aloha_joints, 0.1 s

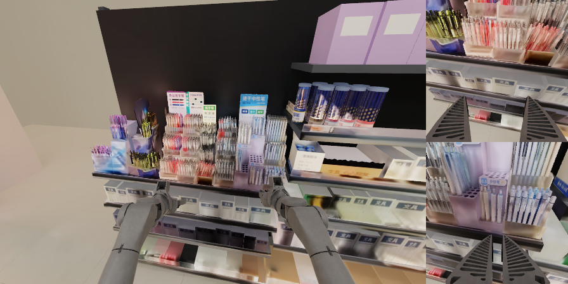R joints -68 -1 0 -101 0 -45 0, 559 -236 73, 85 0 -53, 1 -100 2, 19. L joints 67 0 0 -103 1 55 0, 533 221 44, 77 -1 -64, -1 -100 0, 119. Base. Camera -108 23 678, 90 -1 -44, -1 -100 0
[1.166, -0.007, 0.008, -1.792, 0.010, 0.968, -0.007, 0.99, -1.188, -0.023, -0.003, -1.769, 0.001, -0.791, 0.005, 0.15, 0.000, 0.000, 0.000]

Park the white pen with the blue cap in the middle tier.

[1.166, -0.007, 0.008, -1.792, 0.010, 0.968, -0.007, 0.99, -1.182, -0.020, 0.007, -1.748, 0.008, -0.701, 0.006, 0.11, 0.000, 0.000, 0.000]
